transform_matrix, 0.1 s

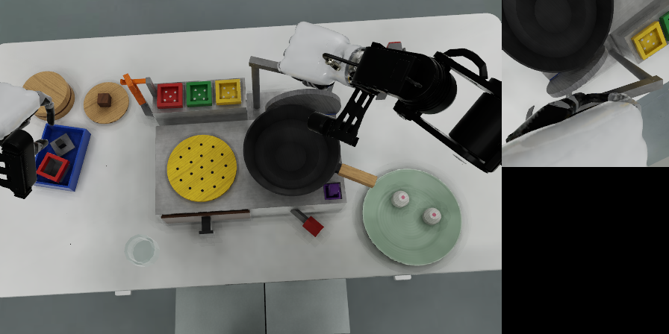R 512 -87 179, 16 2 -99, 58 81 11, 0, tips -1 134 189, -1 159 210, -15 120 159, -37 126 154, -58 132 150. L 430 314 216, 4 -19 -98, 96 -26 8, 24, tips 6 106 200, 7 165 213, 18 115 159, 40 119 155, 62 123 151. Camera 150 -4 866, 30 1 -95, -5 -100 -3
right matrix: -0.801 0.577 0.160 0.512 0.588 0.809 0.022 -0.087 -0.117 0.112 -0.987 0.179; gripper: 0.000; thumb: -0.001 0.134 0.189; index: -0.001 0.159 0.210; middle: -0.015 0.120 0.159; ring: -0.037 0.126 0.154; little: -0.058 0.132 0.150
left matrix: 0.270 0.962 0.035 0.430 0.947 -0.259 -0.190 0.314 -0.174 0.085 -0.981 0.216; gripper: 0.024; thumb: 0.006 0.106 0.200; index: 0.007 0.165 0.213; middle: 0.018 0.115 0.159; ring: 0.040 0.119 0.155; little: 0.062 0.123 0.151

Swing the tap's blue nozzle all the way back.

right matrix: -0.764 0.617 0.188 0.529 0.630 0.776 0.014 -0.096 -0.137 0.129 -0.982 0.178; index: -0.001 0.158 0.210
left matrix: 0.270 0.962 0.036 0.430 0.947 -0.259 -0.190 0.315 -0.174 0.085 -0.981 0.216; gripper: 0.030; thumb: 0.006 0.107 0.200; index: 0.007 0.164 0.213
